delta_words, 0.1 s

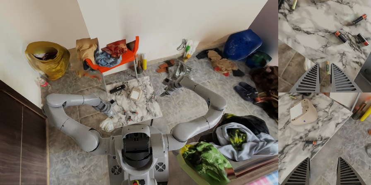R 213 1293 714, -32 92 22, 55 -1 84, 74. L -249 1354 523, 12 98 14, 75 0 -67, 31. Camera 1408, -1 87 48, 100 1 0

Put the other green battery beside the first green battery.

R right 0 open 1 L near 7 tipaway 0 open 2
